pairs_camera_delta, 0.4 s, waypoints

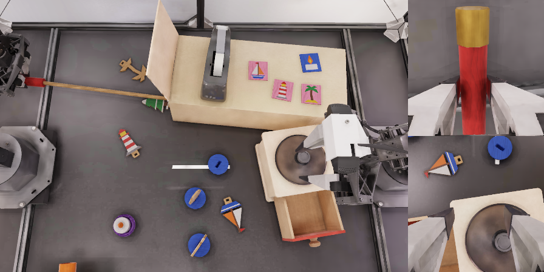R 188 48 557, -58 25 78, -1 -96 29, 44. L -470 -144 818, -11 29 95, 9 -95 30, 22. Camera 795, 1 -30 -95

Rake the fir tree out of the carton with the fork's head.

R: position x=+0 y=+1 z=-1 rotation rx=+0.0 ry=-0.1 rz=+0.0 grip=-1 | L: position x=-35 y=+5 z=+2 rotation rx=-0.7 ry=+3.0 rz=-0.3 grip=-22
